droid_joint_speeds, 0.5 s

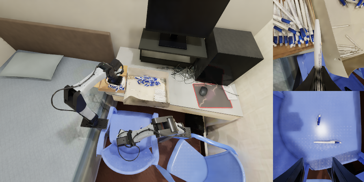R joints 107 123 71 -36 15 30, -68 35 209, 23 11 -97, 95 -24 20, 43. L joints -28 89 82 -67 6 -17, 283 162 438, 19 -21 -96, -22 -96 17, 9. Camera -194 -7 1210, 48 3 -87, 10 -100 2

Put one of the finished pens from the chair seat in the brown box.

[-0.28, 0.34, 0.12, 0.23, -0.21, -0.07, 0.57, 0.27, 0.22, 0.11, -0.02, -0.13, -0.16, 1.00]
